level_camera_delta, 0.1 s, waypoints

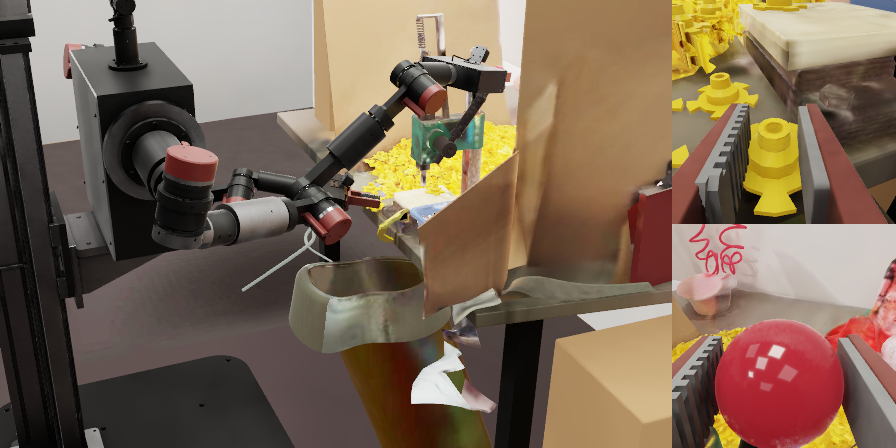R 322 544 1809, 69 21 69, 71 0 -70, 38. L 84 853 1875, 98 19 1, 1 -1 -100, 18. Base. Camera 876, 0 44 90, 100 0 0

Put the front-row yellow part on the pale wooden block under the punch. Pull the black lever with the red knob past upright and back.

R500500500501500499492 L500490500501499500493 B499500500
